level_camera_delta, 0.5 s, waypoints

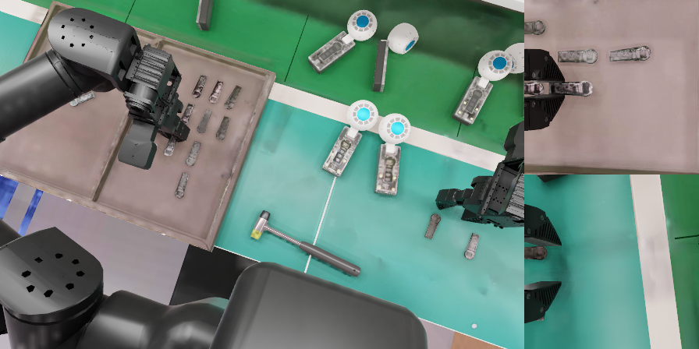R 385 824 77, 0 100 0, 90 0 -44, 44. L -194 814 235, 0 100 0, -95 0 33, 15. Camera 862, -1 98 18, 100 1 0

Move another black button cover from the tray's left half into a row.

R510485479500497501501 L501518500500500500493
